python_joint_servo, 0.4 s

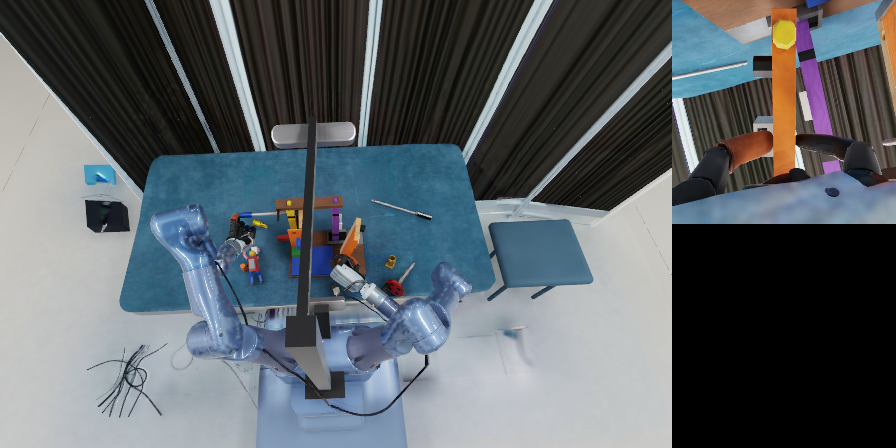R joints 37 -103 -15 -88 -99 91 -110, 314 -78 162, 93 -10 -36, 19 95 23, 16, tips 4 103 106, -8 119 132, -13 79 74, -29 85 66, -47 88 59. L joints -92 -60 37 -122 21 49 188, 457 285 228, 94 15 30, 30 4 -95, 18, tips -3 104 107, 14 125 133, 23 76 91, 36 82 75, 55 87 71. Camera -157 -29 1265, 47 -2 -88, -5 -100 -1
right.servo_j([0.637, -1.793, -0.260, -1.544, -1.735, 1.584, -1.924])
right.gripper.move(0.016)
right.move_thumb(0.004, 0.103, 0.106)
right.move_index(-0.008, 0.119, 0.132)
right.move_middle(-0.013, 0.079, 0.074)
right.move_ring(-0.029, 0.085, 0.066)
right.move_little(-0.047, 0.088, 0.059)
left.servo_j([-1.607, -1.054, 0.643, -2.121, 0.362, 0.851, 3.273])
left.gripper.move(0.018)
left.move_thumb(-0.003, 0.104, 0.107)
left.move_index(0.014, 0.125, 0.133)
left.move_middle(0.023, 0.076, 0.091)
left.move_ring(0.036, 0.082, 0.075)
left.move_little(0.055, 0.087, 0.071)

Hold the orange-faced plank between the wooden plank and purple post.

right.servo_j([0.799, -1.791, -0.217, -1.567, -1.658, 1.407, -2.014])
right.gripper.move(0.000)
right.move_index(-0.008, 0.118, 0.132)
left.gripper.move(0.000)
left.move_index(0.014, 0.124, 0.133)
left.move_ring(0.036, 0.082, 0.076)
